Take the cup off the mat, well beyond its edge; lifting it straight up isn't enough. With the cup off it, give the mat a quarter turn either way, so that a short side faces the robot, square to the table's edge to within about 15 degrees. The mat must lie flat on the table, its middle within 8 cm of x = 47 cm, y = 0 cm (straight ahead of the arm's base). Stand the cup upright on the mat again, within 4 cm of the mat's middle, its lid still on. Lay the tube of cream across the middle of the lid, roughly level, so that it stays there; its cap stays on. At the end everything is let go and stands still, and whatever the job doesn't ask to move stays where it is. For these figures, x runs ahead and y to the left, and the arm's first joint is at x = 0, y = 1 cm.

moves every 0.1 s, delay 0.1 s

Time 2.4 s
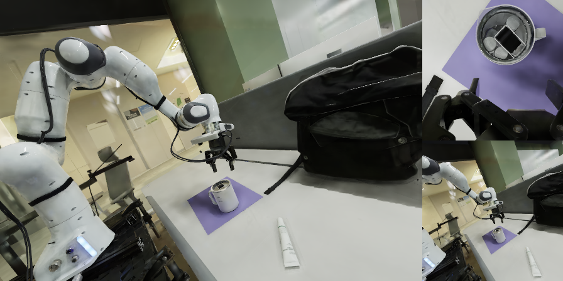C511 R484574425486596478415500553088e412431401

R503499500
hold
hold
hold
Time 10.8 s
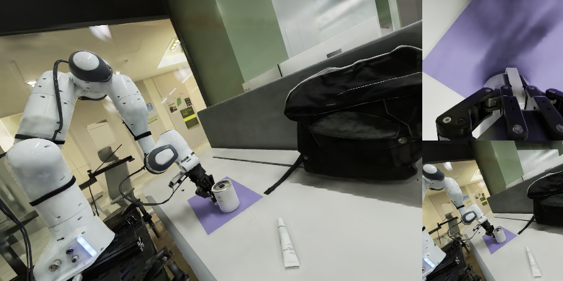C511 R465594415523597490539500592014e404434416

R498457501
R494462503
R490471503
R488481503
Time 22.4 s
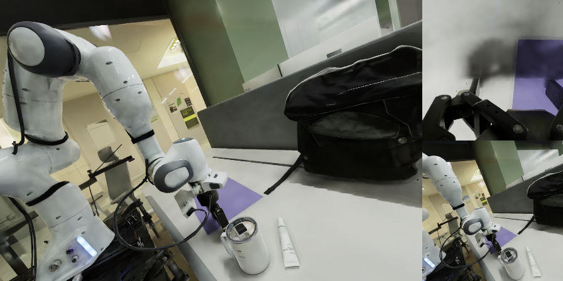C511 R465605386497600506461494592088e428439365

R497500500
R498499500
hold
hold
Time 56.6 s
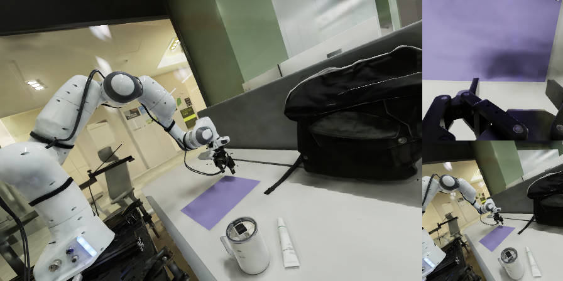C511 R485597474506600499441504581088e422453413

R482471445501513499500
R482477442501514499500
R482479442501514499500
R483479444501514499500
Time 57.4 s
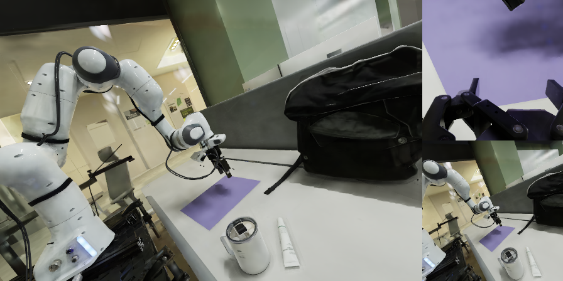C511 R482589443510599500464503593088e417436401

R485477446501515498500
R485477447501515498500
R485477448502514498500
R485478448502514498500
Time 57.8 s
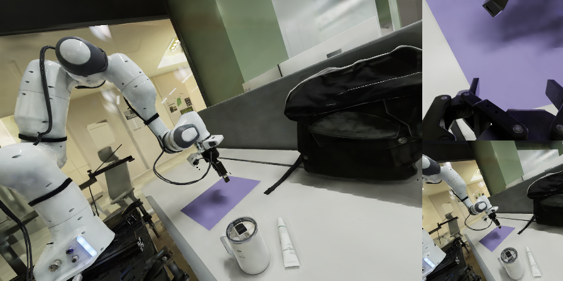C511 R480586431512599500475503597088e414431397

R486478447502514497500
R486478447501515497500
R486478448501515497500
R486478450501515497500
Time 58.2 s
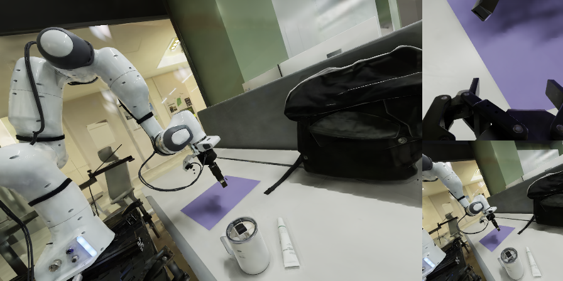C511 R479582414515599498489503599088e411426392

R486478450502514497500
R486478450502514497500
R486479450502515497500
R487479450502515497500
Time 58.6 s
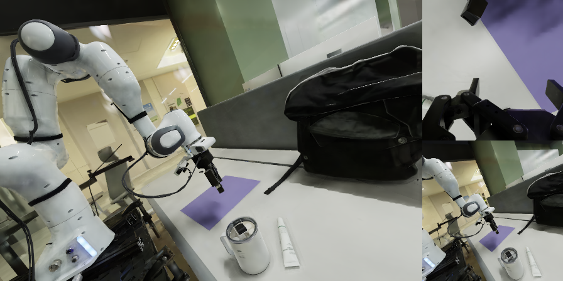C511 R477579402517598497500503600088e408423388

R487479451502515497500
R487479451501515497500
R487479451501515497500
R487479452501514497500
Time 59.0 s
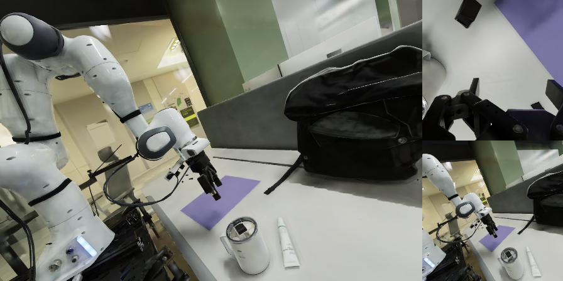C511 R476576386520598495513503599088e406420383

R487481454502514497500
R487482454502514497500
R487485453502515497500
R487488454501514497500
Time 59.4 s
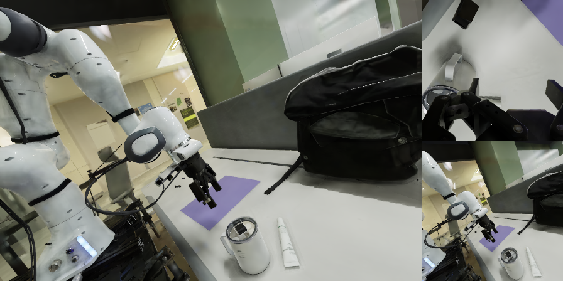C511 R474573372521597492526502597088e403418379

R489490467501511497500
R490492472501509497500
R491493476502508498500
R491494477502508498500
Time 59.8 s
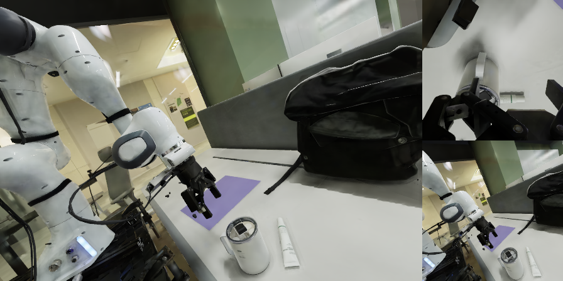C511 R472572361523597490534502594088e403417376

R492494479502507498500
R493496484501505498500
R493497488501503499500
R494499490
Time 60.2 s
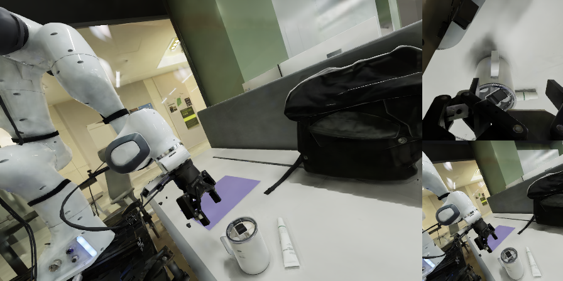C511 R472572357523597489538501592088e403417374

R494500489
R495501489
R495502489
R495502490
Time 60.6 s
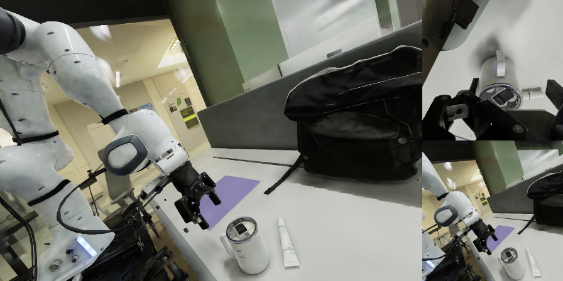C511 R471573354523597489541500591088e404417373

R496501493
R496500495
R497499497
R497499498
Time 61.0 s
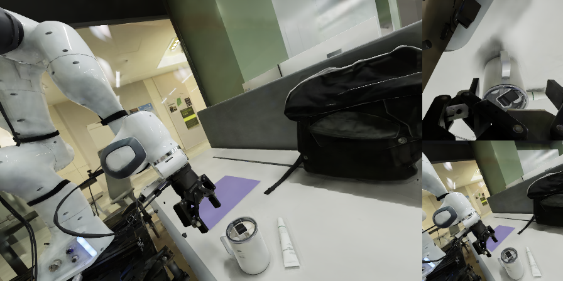C511 R471573353523597489541500591088e404418372

R497499498
R497499498
R497499498
R497499499
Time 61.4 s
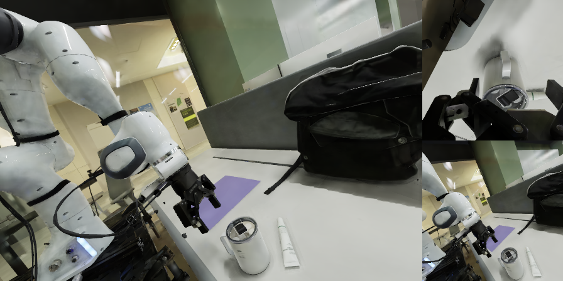C511 R470573352523597490540500592088e404418372

R498498500
R499498501
R500498501
R500498501
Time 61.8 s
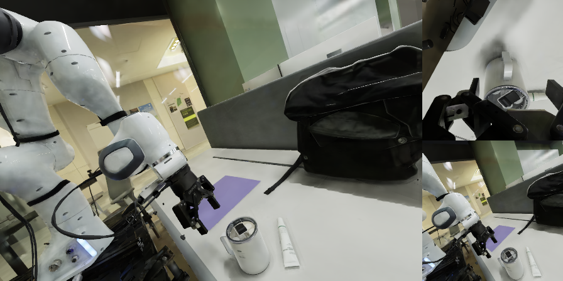C511 R470573352523597490539500592088e404418371

R500498500
R500498500
R500498500
R500498500
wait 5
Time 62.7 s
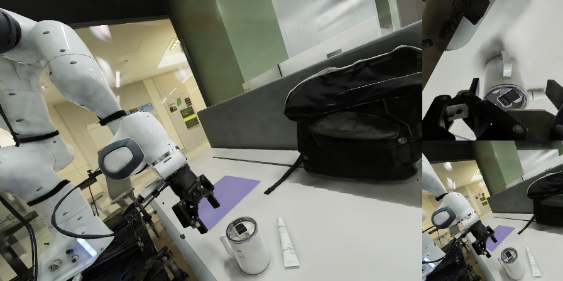C511 R470573352524597490539500592088e404418371

hold
R503512499500500500464
R505524498500501500464
R509536496500501500467
R513547494500502500477
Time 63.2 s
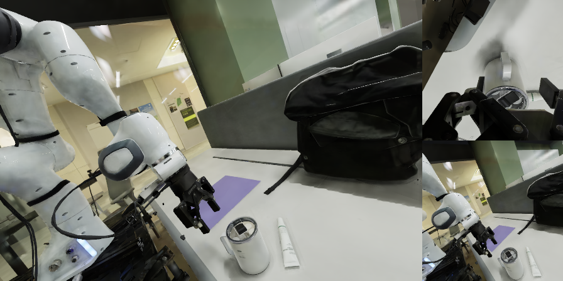C511 R470575352524597490539499592065e407420371

R516551493499502500487
R518552493
R518547495
R517543496
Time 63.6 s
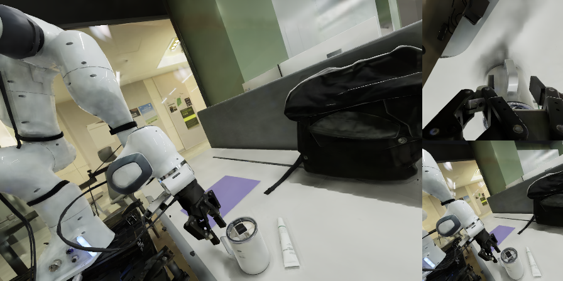C511 R472587351523597490538500592051e417428371

R514532497500503499500
R512523498500503499500
R510515498500503499500
R508511499500504499500
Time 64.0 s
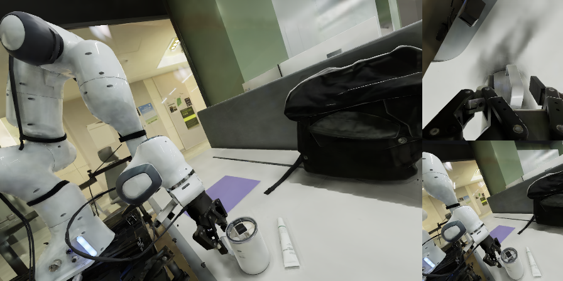C511 R473592350523597490538501592051e422433371

R507509499500504499460
R506509500500504499460
R505508500500503499460
R504507500500501499461
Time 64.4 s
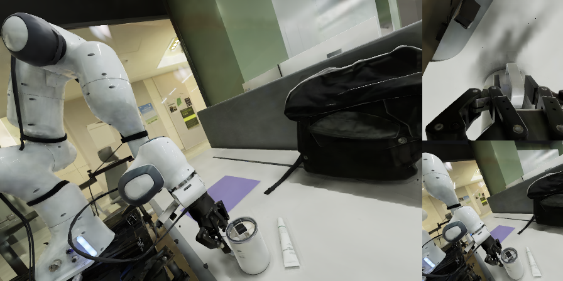C511 R475593350523597490541500591028e423434371

R502504500500501500471
R502501499500500500481
R501500499500500500486
R501500499500500500486
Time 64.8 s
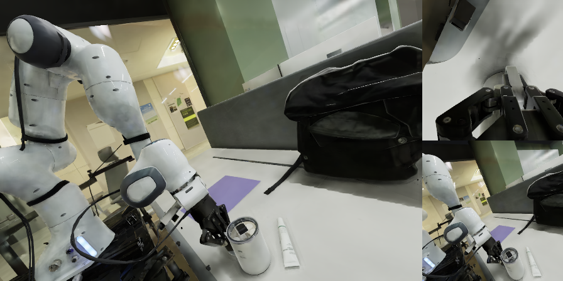C511 R475594350523597490541500591014e424434371

R501500499500500500486
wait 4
R500490500
R499481500
R499469500
R499458500
R499459500
R497464501
R493473501
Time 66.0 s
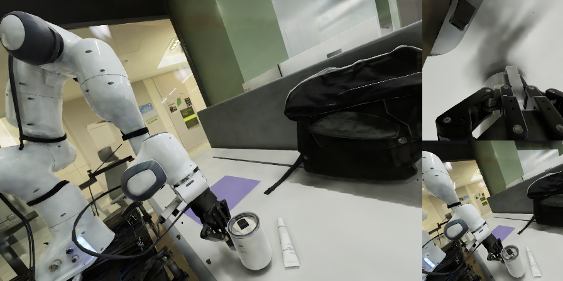C511 R477588350523597489542500591014e421431371

R490479501
R491483500
R492483500
R495483500
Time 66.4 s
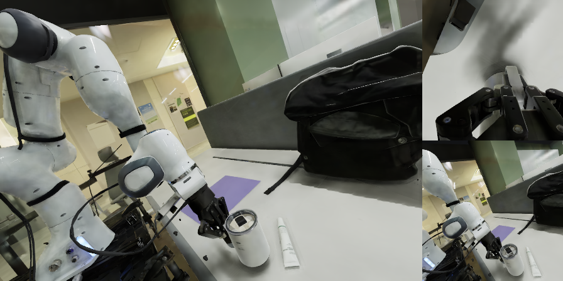C511 R475588350522597489543500590014e419429371

R499484500
R502487501
R503491501
R503497500
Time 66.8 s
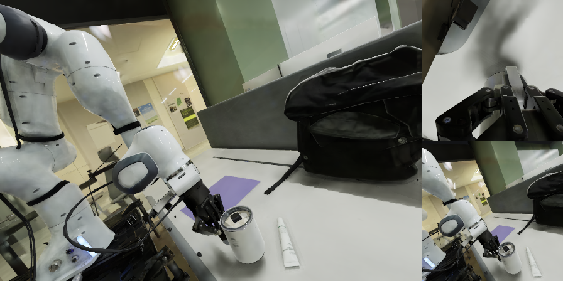C511 R475583350523597490541500591014e416426370

R502501500
R502503499
R502504499
R502504499
R499504512
R496504525
R492503539
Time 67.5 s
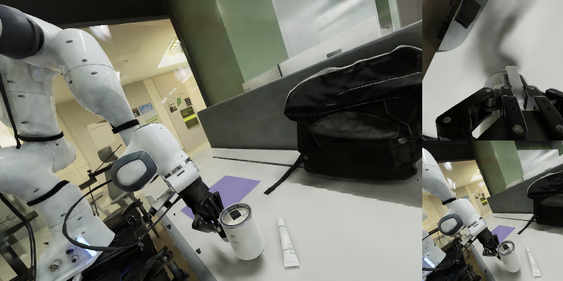C511 R474583353523597490539500592014e415425373

R490503548
R489502551
R489500550500503499490
R490499548500504498490
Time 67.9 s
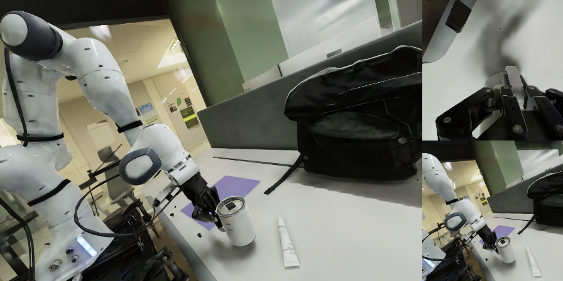C511 R471584366522597490538501593014e413425382

R490498546500504498490
R490497545500504498490
R489497545500504498490
R489497545500504499490
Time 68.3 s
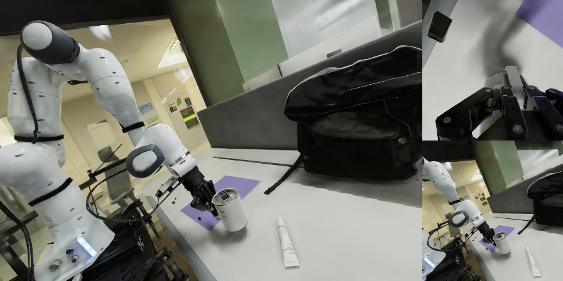C511 R468584381523597490537501593014e410425393

R488497545500504499490
R488497545501505499490
R489497545501505499490
R489497544501505499490
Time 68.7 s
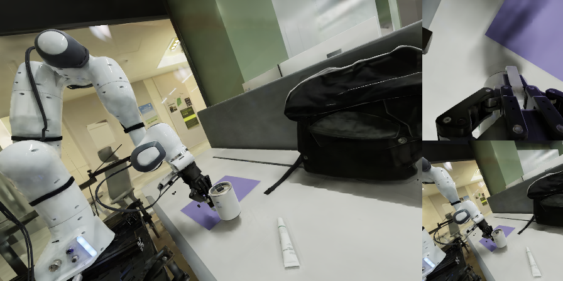C511 R465584395523597490538501593014e404425402

R491497545500504499490
R492497546500504499490
R494497547500504499490
R494498547501504499490
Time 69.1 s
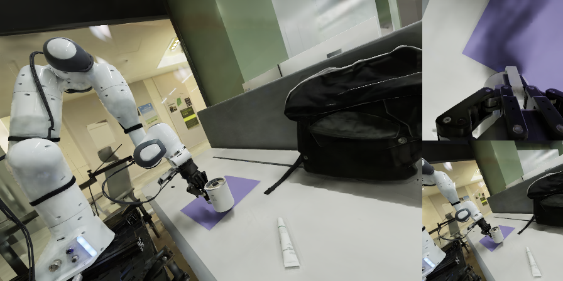C511 R460584411523597490537501593014e396425410

R495499547501504499490
R495499546500505499490
R495500546500505499490
R496501547500504498490
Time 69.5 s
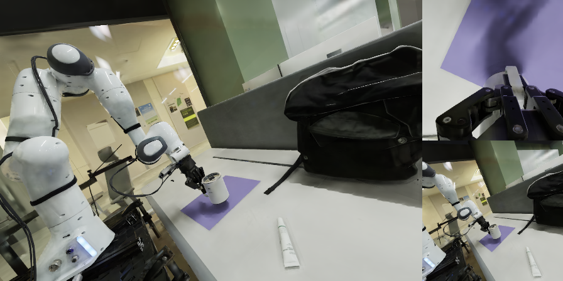C511 R457582425522597491538500593014e389426416

R496503547499504498490
R497509543499504498490
R499513537499504498490
R502514528499504498490
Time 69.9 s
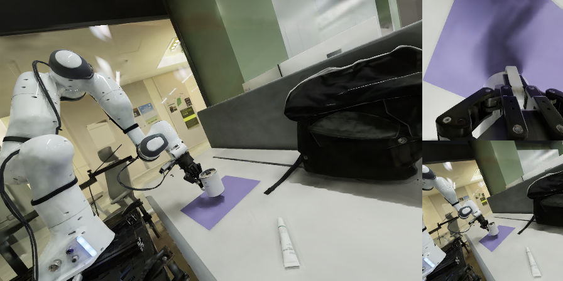C511 R453583437522597491537500593014e384427420

R505519518499504498490
R505521512499505498490
R505522509500505498490
R504522508500504499490
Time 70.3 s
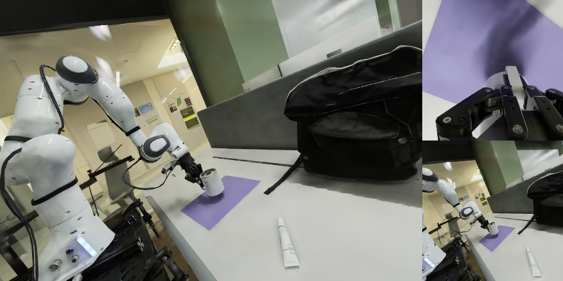C511 R453586440522597490538501592014e383430424

R505519507501504499490
R506517506501504498490
R507516505501504498490e506516513
R507516504502504498490
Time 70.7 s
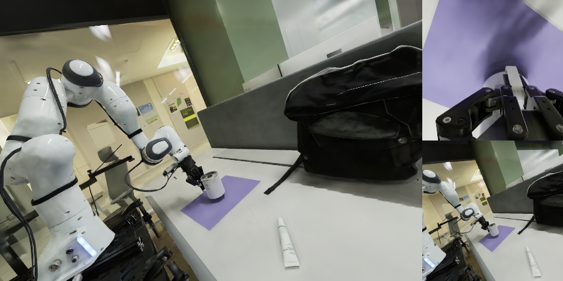C511 R453589441522597488538502592014e384433427

R506517505502503498490
R506515504502503498490
R507511503501502498490
R506509503501502498490
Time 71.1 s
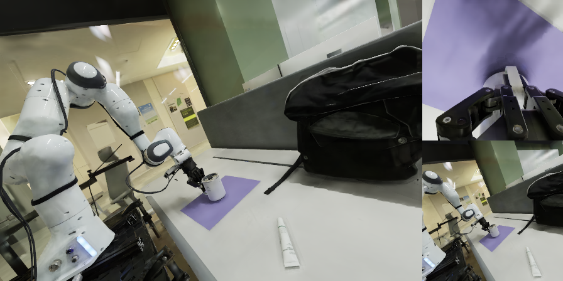C511 R453592441521597488539502592014e386435428

R506507504501502498490
R505506504502502498490
R505506503502502498490
R504506502
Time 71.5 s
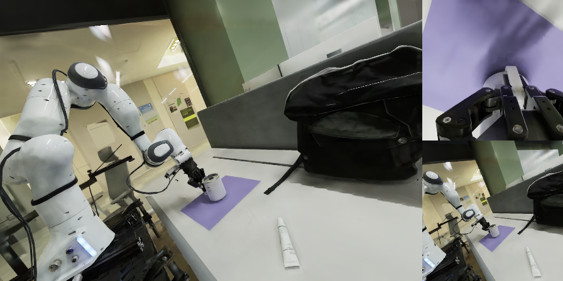C511 R454592442522597489540501592014e386436429

R503505501
R502503500
R501502500
R500502499
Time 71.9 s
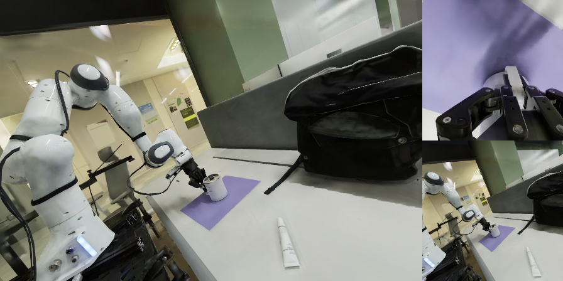C511 R455593442523597490541499591014e387437429

R499502499
R499502499
R499502499
R499502499
R499502499
R499501499499500500540
R499501499499500500540
R499501499499500500540
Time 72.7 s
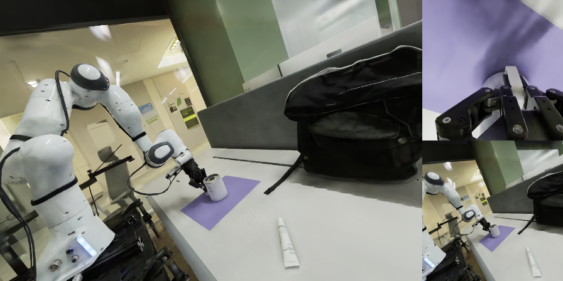C511 R455594442523597490541500591024e387437429

R499500500499500500530
R495484502500500500521
R491469504500500500512
R487451504
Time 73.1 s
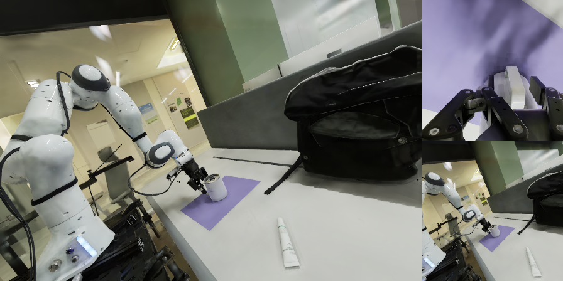C511 R456593443525596489540500592055e384436429

R480438504
R480437494501502503500
R482442484501502504500
R491459469501498505500
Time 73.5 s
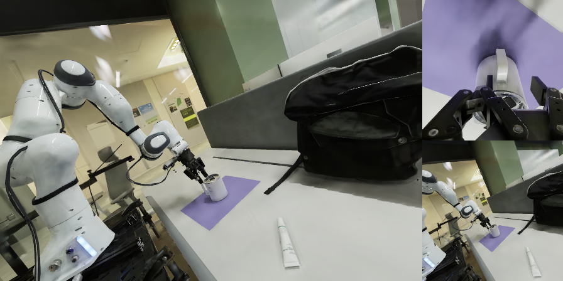C511 R456577445527596489539500592055e376428425

R499473459501494505500
R505485454501487506500
R510491454502482506500
R514492456503478506500
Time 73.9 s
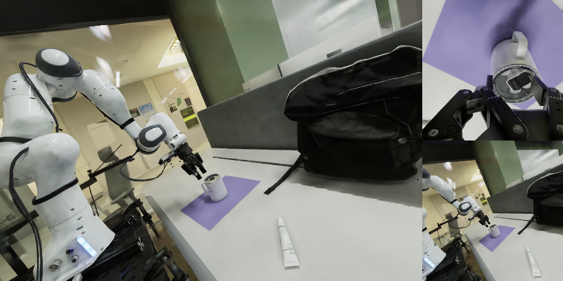C511 R460572433525596490530502596055e379422415

R515492460504477506500
R515491462504476505533
R515490464504475505533
R515489465503475504530
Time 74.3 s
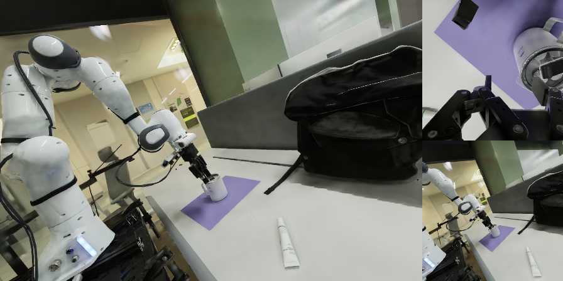C511 R467573420520598496507502600067e391419404

R516490465502475504521
R518491465502475503512
R519493465501475503500
R520495464500475504500
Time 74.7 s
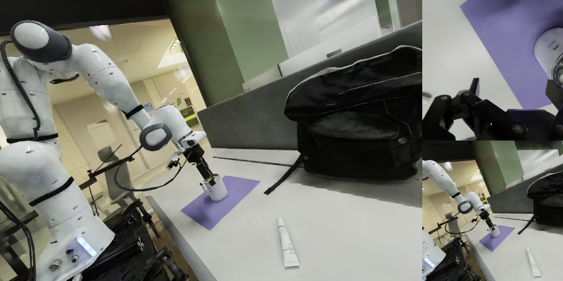C511 R473572408517599502482501598088e400418391

R520497464500475504500
R521500465499475505500
R521503465499475505500
R521507465498476505500
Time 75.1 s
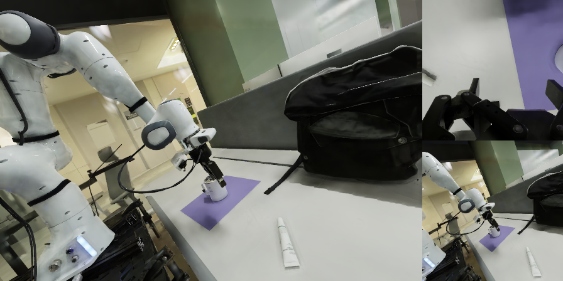C511 R480572396513599506458500591088e404419381

R522509465498475505500
R522510464498475504500
R523510464497475504500
R523510463497475504500
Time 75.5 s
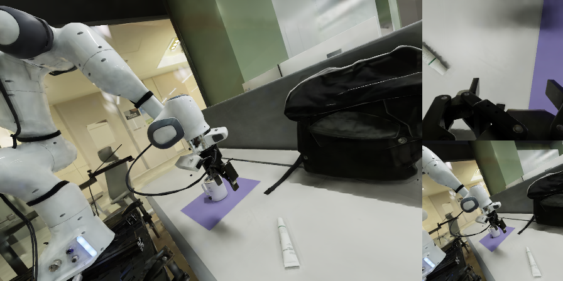C511 R487574384509599506437501578088e409421374

R523510464497475505500
R524510464497475504500
R525510463497476504500
R524510463496476504500
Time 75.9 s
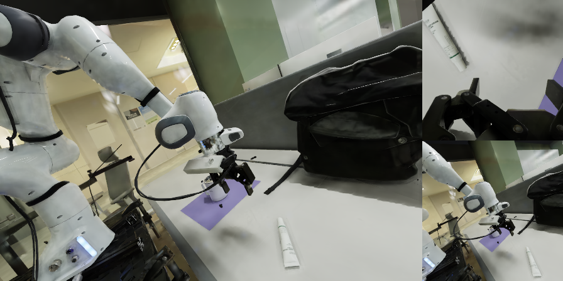C511 R495576371505600505419501558088e415426367

R524510463496475504500
R525510463496475504500
R524510464496476503500
R518508473497483503500
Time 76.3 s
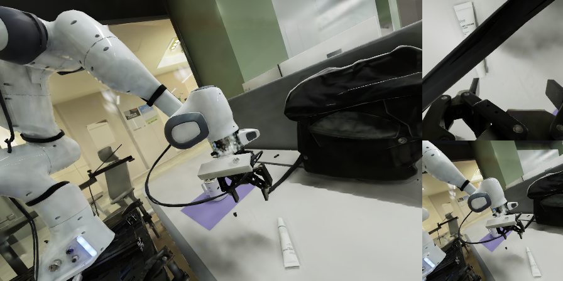C511 R501578361502600503408501539088e419430363

R515508477497485503500
R513507481498487502500
R512506482498488502500
R509505484498491502500
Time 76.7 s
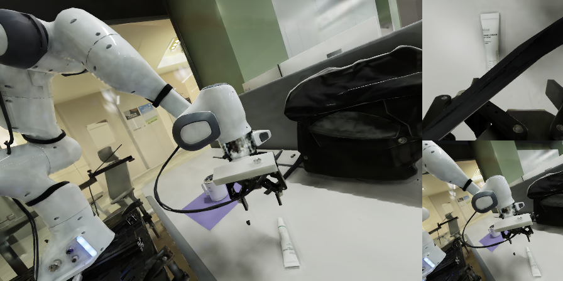C511 R506580354502600502404501526088e422433360

R507506486498494502500
R505507489498496502500
R504507491498498502500
R503508492498498502500
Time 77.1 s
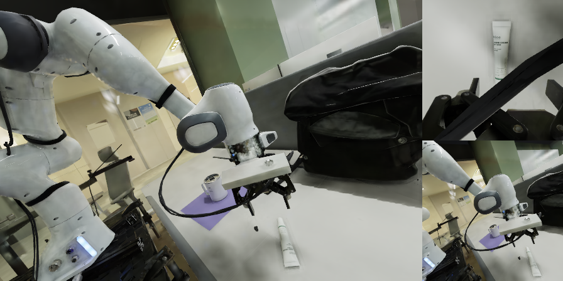C511 R508582351501600501403501522088e424436358

R503507492498499502500
R502507491
R502506491
R500504492498499502500
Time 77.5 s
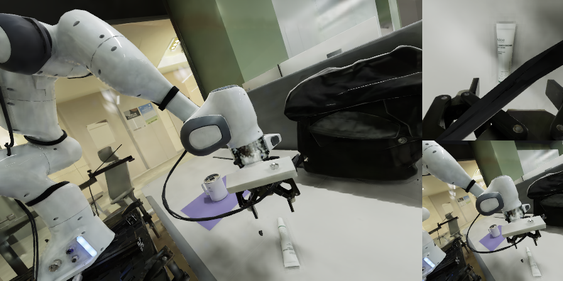C511 R510584350501600501403501522088e425438357

R499502494498499502500
R498501495498499502500
R498500496498499502500
R497500496498499502500
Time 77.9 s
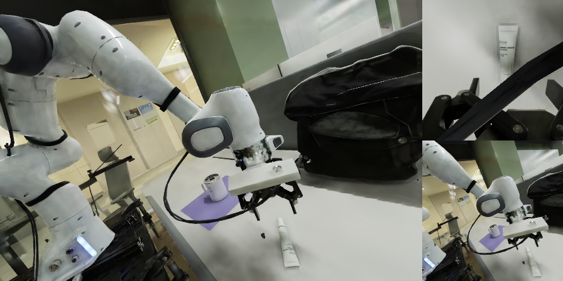C511 R510584349501600501402501522088e426438356

R498500496
R498500497
hold
hold
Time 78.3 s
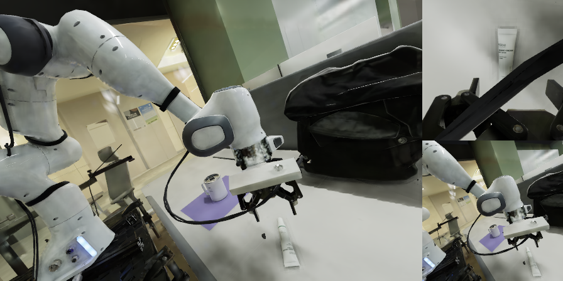C511 R510584348500600500402500520088e426439356

hold
hold
hold
R500510502500500500472
